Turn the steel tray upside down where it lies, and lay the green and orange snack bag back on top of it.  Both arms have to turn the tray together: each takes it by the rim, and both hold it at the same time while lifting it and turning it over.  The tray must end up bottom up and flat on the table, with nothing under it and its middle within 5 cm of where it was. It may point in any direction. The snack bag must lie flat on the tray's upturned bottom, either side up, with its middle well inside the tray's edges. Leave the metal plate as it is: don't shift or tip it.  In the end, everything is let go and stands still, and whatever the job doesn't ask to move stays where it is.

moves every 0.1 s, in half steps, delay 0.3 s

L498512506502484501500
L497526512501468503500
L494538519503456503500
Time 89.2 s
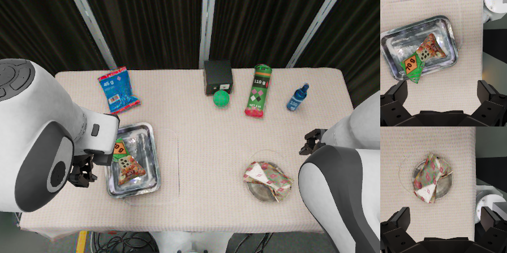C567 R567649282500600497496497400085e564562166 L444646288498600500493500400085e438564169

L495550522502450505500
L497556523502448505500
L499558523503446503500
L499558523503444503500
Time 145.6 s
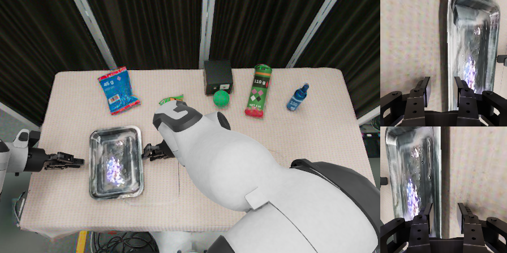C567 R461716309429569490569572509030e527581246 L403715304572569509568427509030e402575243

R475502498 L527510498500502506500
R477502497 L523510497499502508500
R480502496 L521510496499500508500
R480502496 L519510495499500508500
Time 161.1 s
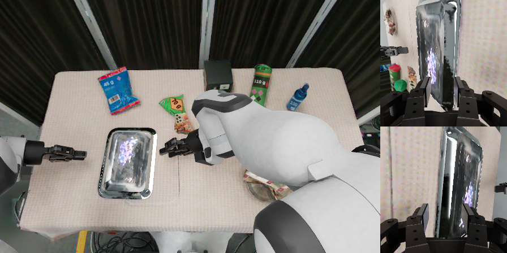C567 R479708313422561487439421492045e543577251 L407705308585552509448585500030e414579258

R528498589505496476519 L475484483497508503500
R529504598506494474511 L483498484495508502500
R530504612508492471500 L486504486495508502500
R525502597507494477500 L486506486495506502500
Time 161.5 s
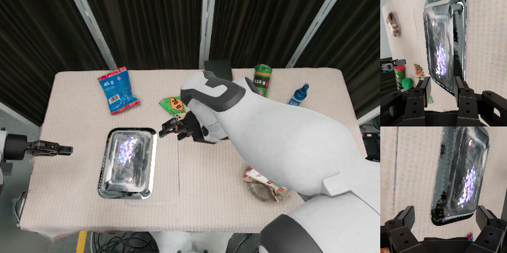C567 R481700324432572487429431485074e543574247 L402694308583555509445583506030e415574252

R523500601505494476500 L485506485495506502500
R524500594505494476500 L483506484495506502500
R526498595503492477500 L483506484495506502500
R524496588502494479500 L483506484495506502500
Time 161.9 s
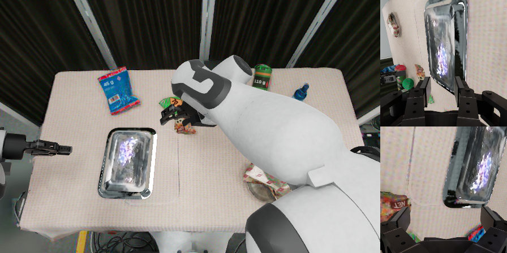C567 R483699336444582487421442478085e540578251 L402693308583555509444583506030e416574252

R524498573502496484500 L485506485495506502500
R526500563502498486500 L485506485495506502500e506512518
R525500554501498487500 L485506489495506502500e508512518
R526498547500498489500 L489508491495504502500
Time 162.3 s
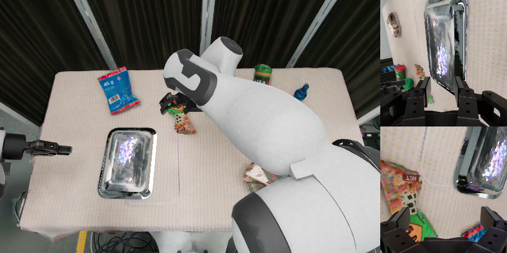C567 R484699346453587487417451473085e537583255 L401693308583555509444583506030e416574252

R525498545499498491500 L490510494496504500500
R526496543499500491500 L490512494
R526498541499500491500 L487512495
R525496539501500492500 L487512495
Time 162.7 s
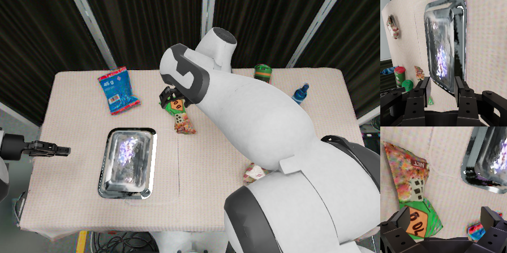C567 R484699352458590487415456471085e536587257 L401693307583556508444582506030e417573252

R526496537501500492500 L487510495
R525496530500500494500 L489510495
R525498523 L488510497
R525498519 L488510497
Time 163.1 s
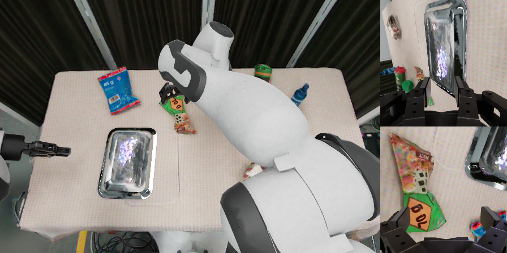C567 R484698355461591487414459469085e535589259 L401693307583556508444583506030e417574253

R525498517 L488510497
R526498515 L488510497
R526496515 L488510497
R523496514 L488510497
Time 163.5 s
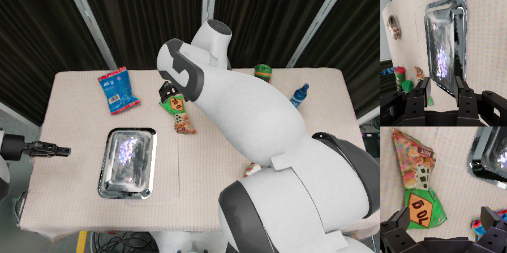C567 R484698357462592487414460468085e535590260 L401693307583556508444583506030e417574253

R519496512 L491508496
R515498511 L495506496
R514498508 L499502497
R510500506
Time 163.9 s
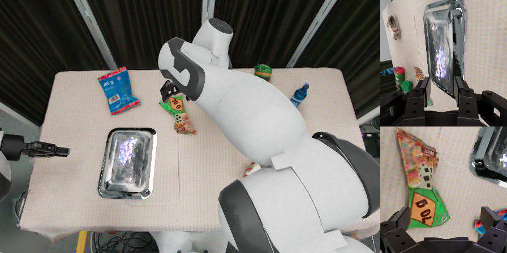C567 R486698357463592487414461468085e535590260 L400693307583555507444583505030e417574254

R510500506
R510500506 L500498496
R510498506 L500498496
R510498506 L500498496
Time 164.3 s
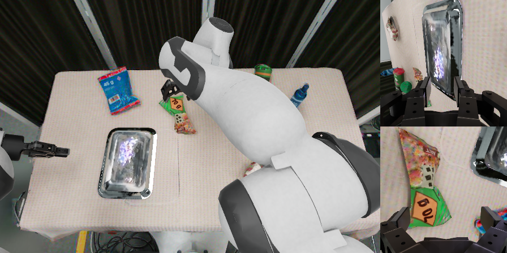C567 R486698358463592487413461469085e535591260 L399695307583556506444583505030e417576255

R510498506 L502498496
R509498504
R507500503
R506500502
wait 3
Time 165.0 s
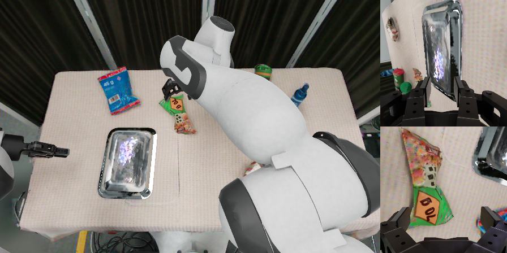C567 R487698359464592487413461469085e535591260 L399695307583556506444583505030e417576255

R501524503
R501550503500502500500
R498570504
R495576507502504501500
R491570511503504503500
R488544512504504506500
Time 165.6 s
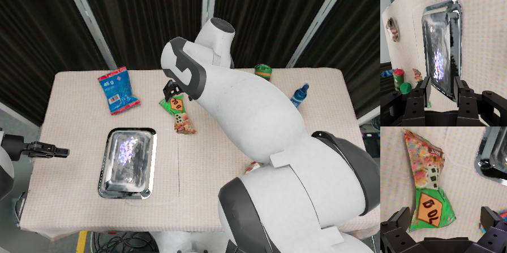C567 R488700358464592486413461470085e535592261 L399695306583556505444583505030e417576255

R488532514504504506500
R486524514506504507500
R486522514505502509500
R485516511505502509500
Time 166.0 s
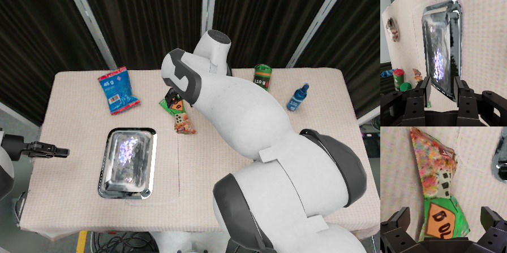C567 R489711358466593485412463471085e533597264 L399695306583556505444583505030e417576255

R485516509505502509500
R487516510505502509500
R485518509505502509500
R485520509505502509500
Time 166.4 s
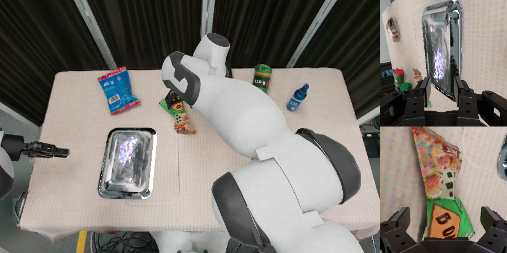C567 R489714358467593485411464471085e533599265 L399694306583556506444583505030e417575255

R485520509505502509500
R487514510505502509500
R487508510505500509500
R487502510505500509500
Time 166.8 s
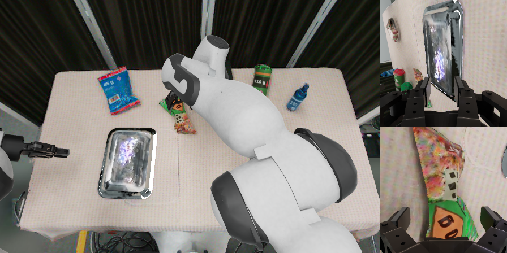C567 R489717358467593485411464472085e533600266 L399694306583556506444583505030e417575254

R487500510507500509500
R488500508505500509500
R486500507505500509500
R487500505505500509500
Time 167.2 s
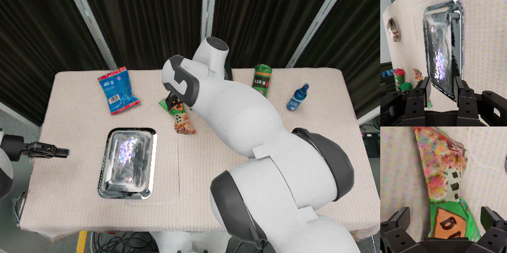C567 R489718359467593485411464472085e533601266 L400694306583556506444583505030e417575254

R487500505505500509500
R489500506505500509500
R489500506505500509500
R489500506505500509500
R489500506505500509500
R489500506505500509500
R491502505506500507500
R495502502
hold
R500502496
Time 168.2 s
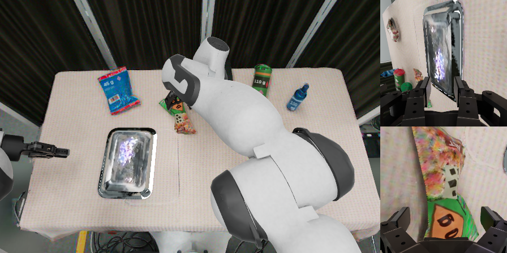C567 R488718359464592486412462472085e533601266 L400694306583556506444583505030e417575254

R500500496
R500500494
R502500494
R502498494
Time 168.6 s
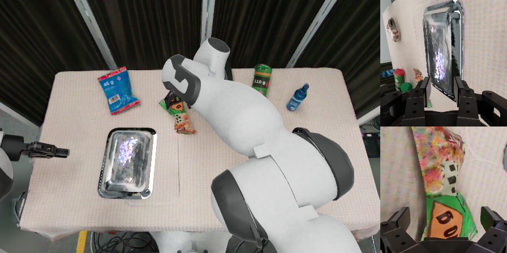C567 R487718360463592488412461471085e533602266 L400694306583556506444583505030e417575254

R502498494
R502498496
R502498496
R502498496498500499460
R502498496498500499460
R502498496498500499460
R502498496498500499460
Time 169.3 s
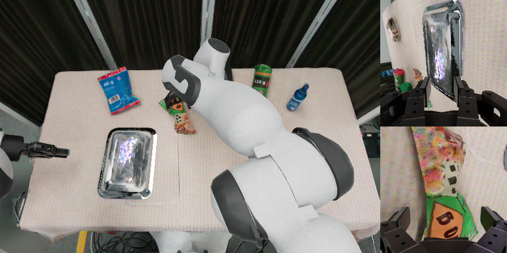C567 R487719360463592488413461471084e533602266 L399694306583556506444583505030e417575254

R499498493498500499460
R493498491498500499460
R493500491498500499460
R499498493498500499460
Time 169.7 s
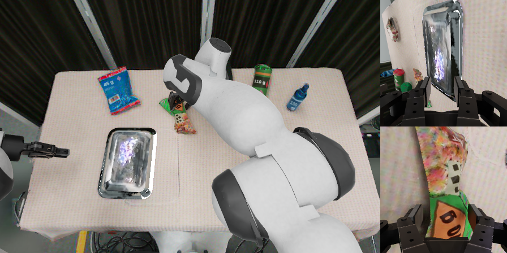C567 R488718361463592488412461471051e533602267 L399694306583556506444583505030e417575254

R500498494498500499461
R500498494498500499461
R500498494
R500498494
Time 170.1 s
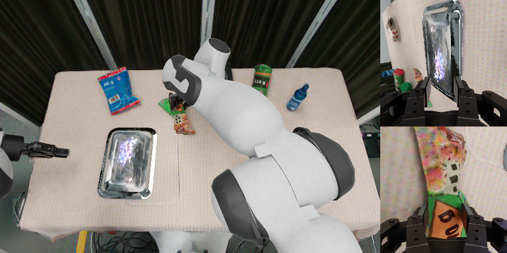C567 R487718360463592488413461471039e533601266 L399694306583556506444583505030e417575254

R500498494
R500498494
R502476494
R502454494
R502420494
R504390495
R509384495
R514392493498502495490
R516428487499502493490
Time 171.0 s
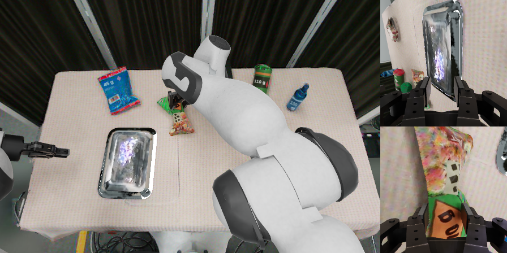C567 R486715360462592488413460471039e534600266 L399694306583556506444583505030e417575254

R517462485499502491490
R517488485498502490490
R519500486498502490490
R517500490498502490490
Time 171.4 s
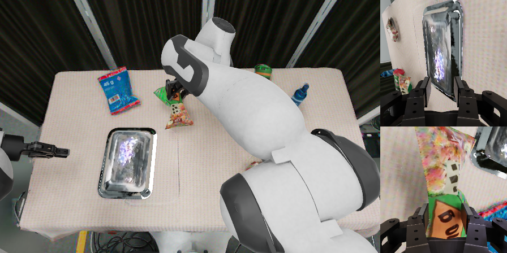C567 R485700361460591488414458470039e536593263 L399694306583556506444583505030e417575254

R518498494499502491490
R517494496499502491490
R516492498499502491490
R516492498499502491490
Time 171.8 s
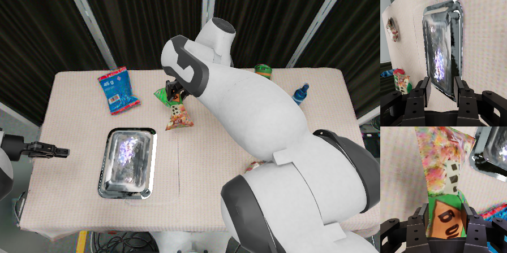C567 R485699360460591487414458471039e536592262 L399694306583556506444583505030e417575254

R516492498499502491490
R514492497499502491490
R514492497499502491490
R512492498500502494490
R510492498
R510494498
R510494498
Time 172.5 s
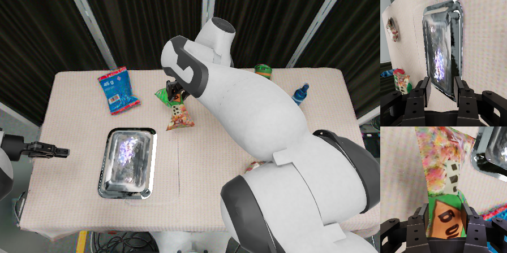C567 R486699360461591488413459471038e536592262 L399694306583556506444583505030e417575254

R510494498
R508494497
R506496496
R503498497
hold
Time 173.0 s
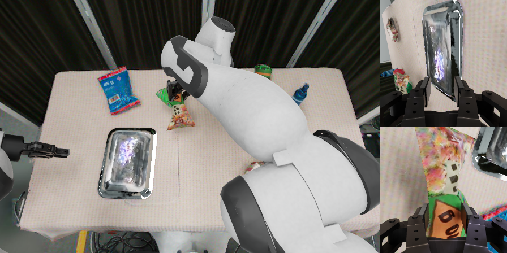C567 R487699360462592488413460471038e536592261 L399694306583556506444583505030e417575254

hold
hold
hold
R483500482
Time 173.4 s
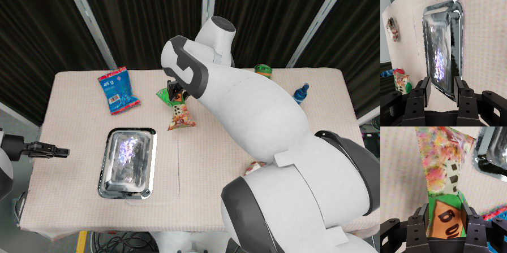C567 R487698360463592488412461472038e535591261 L399694306583556506444583505030e417575254

R467498465500504500490
R449498444
R437496433501508503490
R436496430501508503490
R435494426500510504490
R435492426500510506490
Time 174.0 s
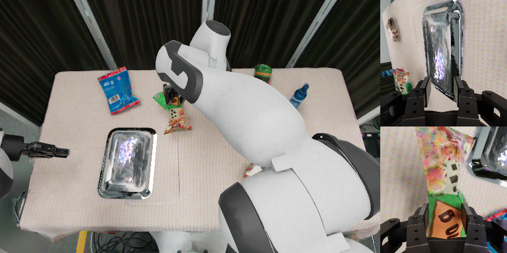C567 R483698355464592488412462473038e534589258 L399694306583556506444583505030e417575254

R435492426501510507490
R435492428501512509490
R433492427501512509490
R435492428501512509490
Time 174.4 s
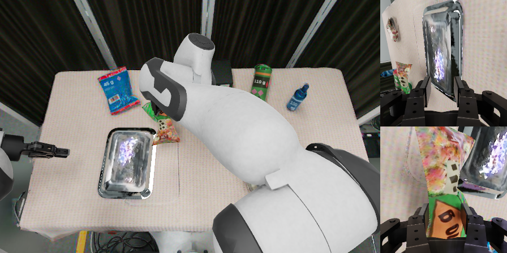C567 R474698344464593488411463475038e531584252 L399694306583556506444583505030e417575254

R435492428500512506490
R432492429500512506490
R433492431500512506490
R433500431501512509490
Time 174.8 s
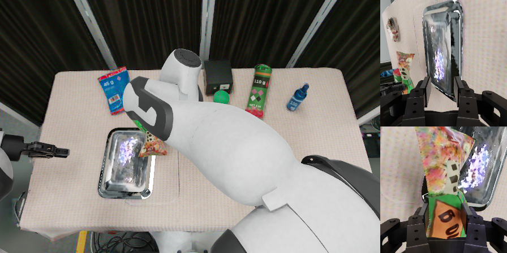C567 R464698333463592490410462478038e529580246 L399694306583556506444583505030e417575254

R433508431501514509490
R444512442501512507490
R460528462500510506490
R472538478500508506490
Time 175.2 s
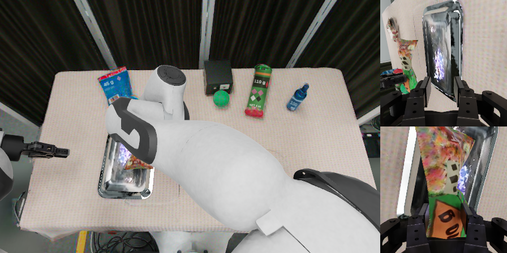C567 R454698322462592491410461482038e528577241 L399694306583556506444583505030e417575254

R482544492500506506490
R486542503500504504490
R485542509
R484538513502502505490
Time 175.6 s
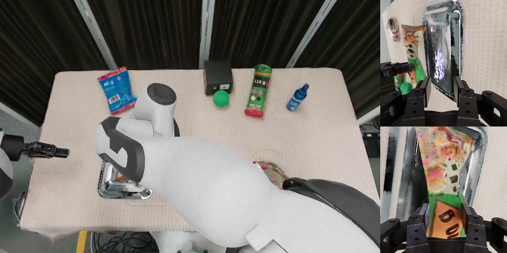C567 R449701314461592492410460484038e526576239 L399694306583556506444583505030e417575254

R483534515501502507490
R482530517501500507490
R482530517501500507490
R482528518501500507490
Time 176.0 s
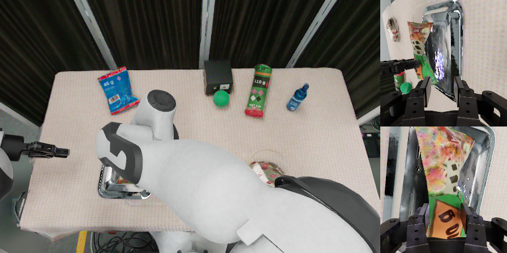C567 R449706312462592492409461486038e524578240 L399694306583556506444583505030e417575254

R482528518503500508490
R481524520502500510490
R481518520502500510490
R481514520501500509490
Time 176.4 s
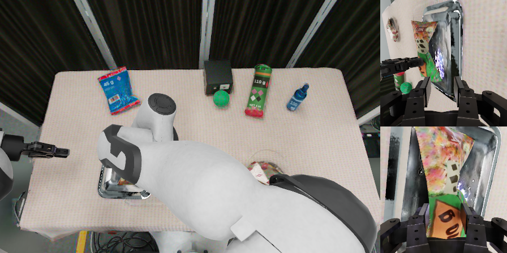C567 R450709312462592492409461487038e523579241 L399694306583556506444583505030e417575254

R481510520501500507490
R479508519501500507490
R479508519501500507490
R479508519501500507490
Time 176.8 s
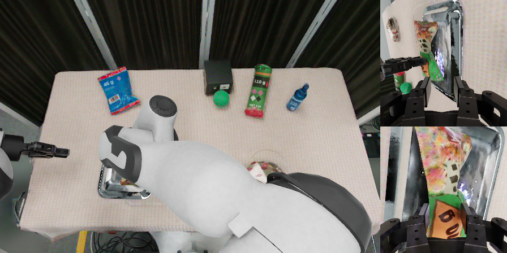C567 R450711312462592493409461486038e523580241 L399694306583556506444583505030e417575254

R479508519501500507490
R482510518501500507490
R488510514
R494506508
R496502505
R497498503
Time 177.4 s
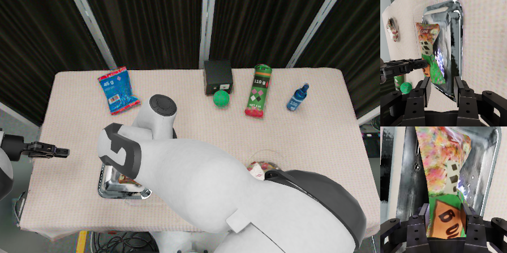C567 R448711313460591493410459486038e523581243 L399694306583556506444583505030e417575254

R496498500
R497498501499500502528
R498500499500500500528
R500500500500500500528
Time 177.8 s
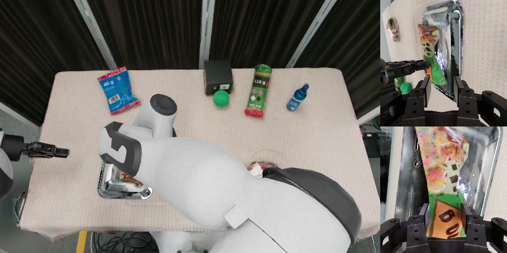C567 R448712314459591493410459486037e522582244 L399694306583556506444583505030e417575254

R500500500500500500521
R500500500500500500512
hold
hold
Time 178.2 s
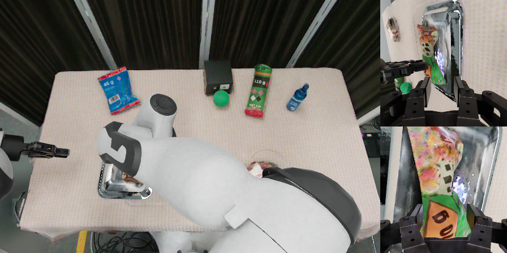C567 R447712314459591493410458486053e522582244 L399694306583556506444583505030e417575254

hold
hold
hold
hold
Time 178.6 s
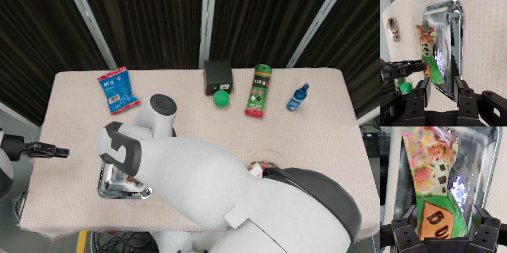C567 R447712314459591493410458486065e522582244 L399694306583556506444583505030e417575254

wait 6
R496496498
R492492499500504500500
R490488498
R488484497500508500500
R487482495500510500500
R485480494500510500500
R489482491498508499500
R493484491498506499500
R499486493
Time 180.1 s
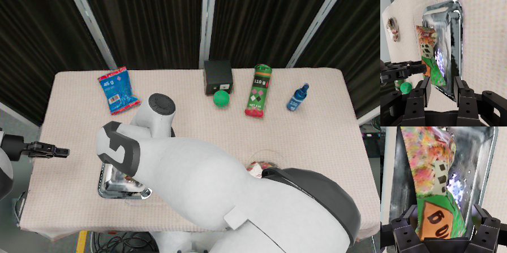C567 R446711315458591495410458487065e522582243 L399694306583556506444583505030e417575254

R500486494
R500486494
R500486494
R502488494
